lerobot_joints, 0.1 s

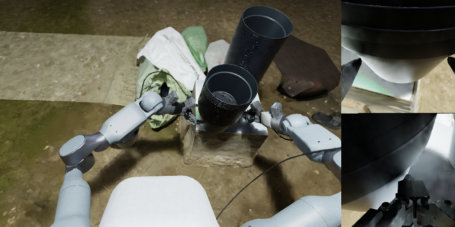R joints -123 -29 50 70 99 11 -43, 629 -393 484, 62 57 -54, 68 -74 0, 0. L joints -7 -75 42 -64 -47 26 39, 608 -212 494, 15 -86 -50, -99 -17 0, 101. Camera 0 1 1349, 58 -5 -81, -3 -100 4
{"right_j1.pos": -123.0, "right_j2.pos": -29.3, "right_j3.pos": 50.5, "right_j4.pos": 70.2, "right_j5.pos": 98.5, "right_j6.pos": 11.1, "right_j7.pos": -42.7, "right_grip.pos": 0, "left_j1.pos": -7.2, "left_j2.pos": -75.4, "left_j3.pos": 42.4, "left_j4.pos": -64.2, "left_j5.pos": -47.5, "left_j6.pos": 26.0, "left_j7.pos": 39.2, "left_grip.pos": 100}

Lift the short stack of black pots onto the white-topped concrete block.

{"right_j1.pos": -128.3, "right_j2.pos": -34.1, "right_j3.pos": 54.0, "right_j4.pos": 65.1, "right_j5.pos": 102.3, "right_j6.pos": 12.1, "right_j7.pos": -45.1, "right_grip.pos": 0, "left_j1.pos": -8.8, "left_j2.pos": -78.8, "left_j3.pos": 42.6, "left_j4.pos": -57.3, "left_j5.pos": -47.0, "left_j6.pos": 22.1, "left_j7.pos": 42.5, "left_grip.pos": 100}
